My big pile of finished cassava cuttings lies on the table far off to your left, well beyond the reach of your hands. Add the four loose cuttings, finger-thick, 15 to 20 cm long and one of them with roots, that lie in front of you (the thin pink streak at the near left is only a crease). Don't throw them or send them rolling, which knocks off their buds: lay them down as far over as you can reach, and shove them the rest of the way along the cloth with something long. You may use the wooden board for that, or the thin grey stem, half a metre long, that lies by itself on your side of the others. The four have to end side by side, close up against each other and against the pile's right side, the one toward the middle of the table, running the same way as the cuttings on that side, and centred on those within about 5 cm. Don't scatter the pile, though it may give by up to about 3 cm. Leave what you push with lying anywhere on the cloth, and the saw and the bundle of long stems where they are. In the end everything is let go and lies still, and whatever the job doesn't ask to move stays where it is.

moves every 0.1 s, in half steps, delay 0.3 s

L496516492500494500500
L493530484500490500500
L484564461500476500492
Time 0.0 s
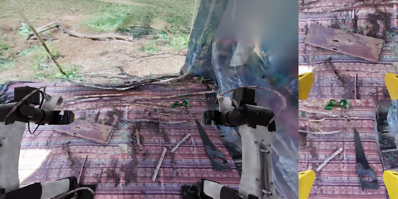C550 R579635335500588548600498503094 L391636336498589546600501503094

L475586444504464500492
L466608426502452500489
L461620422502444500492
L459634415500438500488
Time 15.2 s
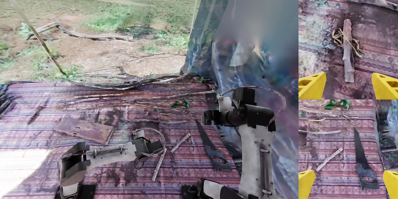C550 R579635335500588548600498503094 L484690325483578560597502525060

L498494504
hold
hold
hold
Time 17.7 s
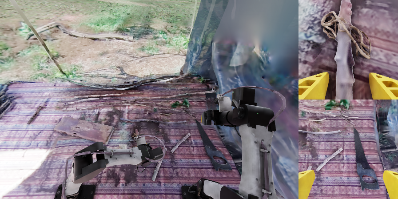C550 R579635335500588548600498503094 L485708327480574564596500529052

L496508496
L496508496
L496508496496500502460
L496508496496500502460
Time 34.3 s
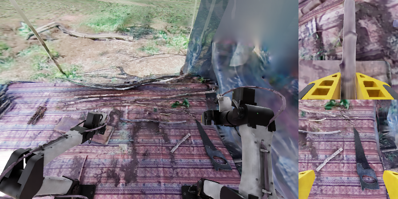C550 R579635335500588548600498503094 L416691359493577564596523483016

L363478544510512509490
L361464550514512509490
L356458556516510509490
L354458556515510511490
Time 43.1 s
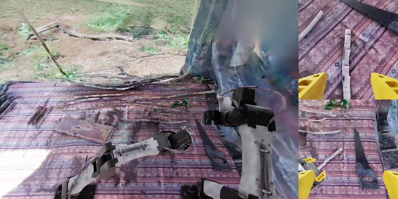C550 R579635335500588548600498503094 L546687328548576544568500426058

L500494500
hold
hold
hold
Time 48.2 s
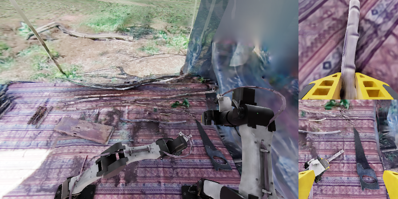C550 R579635335500588548600498503094 L547709329548576543566501425016

L500496500500500500486
L500478500
L502460500
L498418502
L500378504502500494490
L479370513505496490490
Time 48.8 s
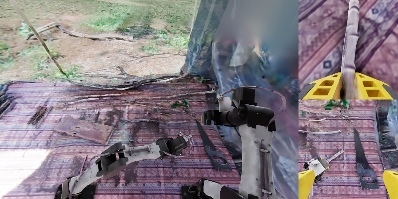C550 R579635335500588548600498503094 L547709329547577543566502425015

L465366524509494484490
L422394535509490486490
L389432542508486492490
L357466546508484500490
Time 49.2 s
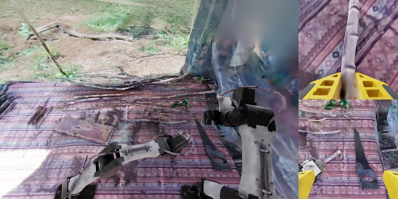C550 R579635335500588548600498503094 L542701328542580542566504425015

L341480545508484504490
L335476546510482505490
L335468546512482505490
L337466548514484503490
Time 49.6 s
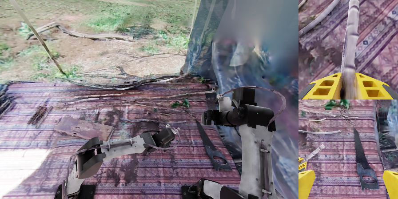C550 R579635335500588548600498503094 L522693333541579546571504430015

L335470548514484505490
L333476546514484507490
L335480544512486507490
L337482542512488507490
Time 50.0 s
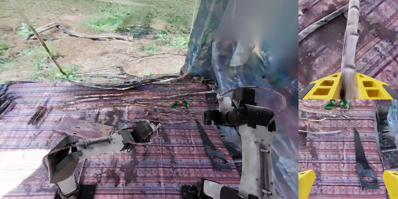C550 R579635335500588548600498503094 L493691339532580551578508438015

L337484540510488507490
L339486539510490507490
L343486539510492507490
L346488537510494507490
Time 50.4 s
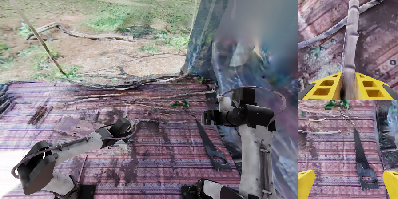C550 R579635335500588548600498503094 L462690346521579558585514449015

L346490537510496507490
L346492535508496508490
L348492535508498508490
L350490537510500509490
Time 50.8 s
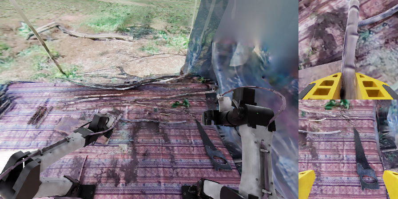C550 R579635335500588548600498503094 L432689353511578562590519461015

L350490537510500509490
L349494539508500508490
L349494547508500508490
L346480559512500509490
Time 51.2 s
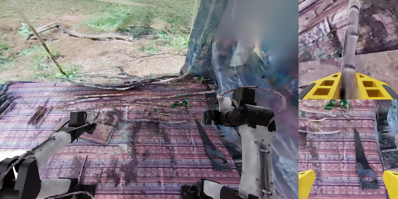C550 R579635335500588548600498503094 L402689358500577564593523472015

L342474563513500511490
L340476563513498511490
L338480561513498511490
L336482558513496511490
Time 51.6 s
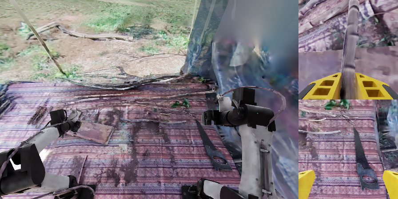C550 R579635335500588548600498503094 L374691362492577563594526480015

L334482558511496513490
L334490556511494511490
L335500552509494511490
L349536543508498506490
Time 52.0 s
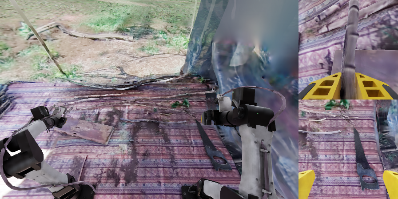C550 R579635335500588548600498503094 L345690369483575565594531488015

L364564536506502504490
L406576529504506502490
L438568524506508502490
L469542524508508502490
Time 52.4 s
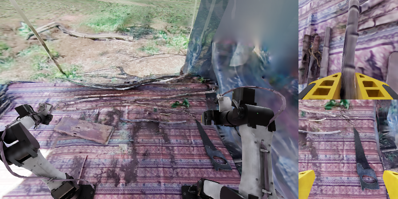C550 R579635335500588548600498503094 L318694375476572565593536495015

L482524525510508505490
L487508521508506502490
L489502517506506502490
L489500515506504500490
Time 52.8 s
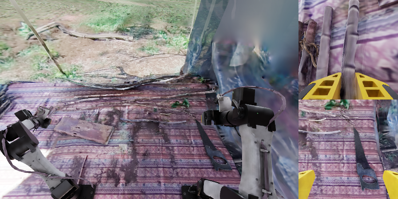C550 R579635335500588548600498503094 L308707376476573564593535495015

L489498513506504500490
L489498513506504500490
L489498513506502502490
L493500510
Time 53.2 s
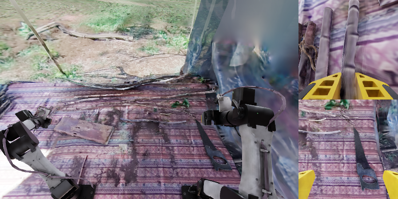C550 R579635335500588548600498503094 L308708377477572565593536494015

L496500506
L498498504
L498498504
hold
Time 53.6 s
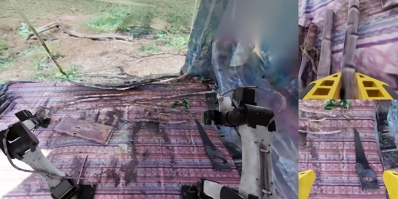C550 R579635335500588548600498503094 L307708378477571567593536494015

hold
hold
hold
L500496500500500500526
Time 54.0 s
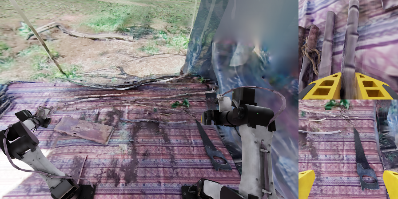C550 R579635335500588548600498503094 L307707378477570568593537494015

L500492498500500500526
L502478492500500500518
L505466484
L510440473
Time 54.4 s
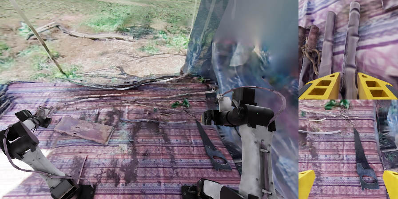C550 R579635335500588548600498503094 L307707378477570568593537494030

L514410467500498500500
L540394470502490500500
L563398478504482498500
L605414478501464490500
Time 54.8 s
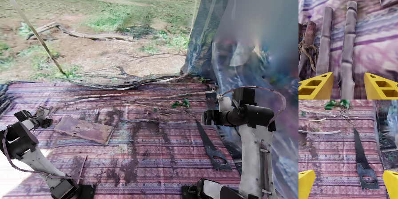C550 R579635335500588548600498503094 L307707376479572566594534493040

L641428482495452482500
L662442477495440476500
L656448465497432478500
L641472446495426478500
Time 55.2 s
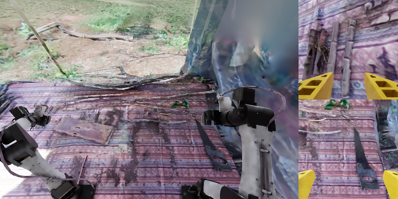C550 R579635335500588548600498503094 L317692373474572565594533501040

L634494436495424480500
L624504433497424482505
L616506431497426484505
L606502434499428486505
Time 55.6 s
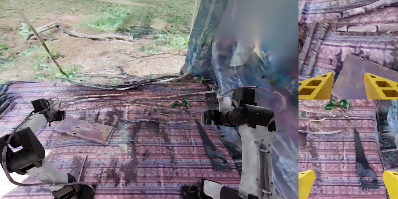C550 R579635335500588548600498503094 L347684372470577556595522521040

L600498440503432488500
L595496444505434490500
L594498443504436492500
L589494449506438494500
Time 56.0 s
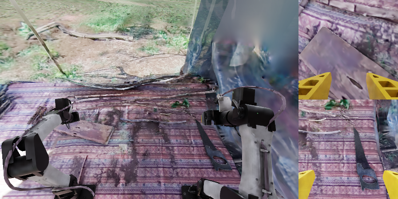C550 R579635335500588548600498503094 L370686365465584541588514545046

L587486459510438495500
L588482469514440495500
L590490473512440495500
L592498469510440495506
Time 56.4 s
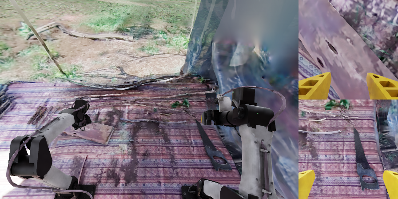C550 R579635335500588548600498503094 L390689357463589527576512563046

L596500470510440495506
L602498468510440493500
L606500468511440491500
L610502466511440489500
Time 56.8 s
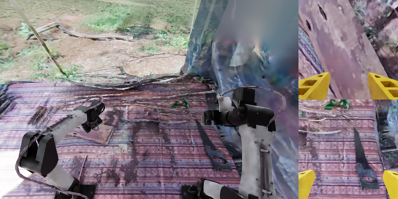C550 R579635335500588548600498503094 L408688352463591518560509579050

L612506465509440488500
L588504471507450490500
L562504476506458492500
L527500484504472498500
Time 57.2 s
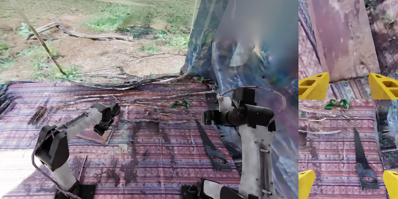C550 R579635335500588548600498503094 L427688347464593510540506591052

L509498486504482502500
L499498490502490504500
L497498490502494506500
L495498490502496506500
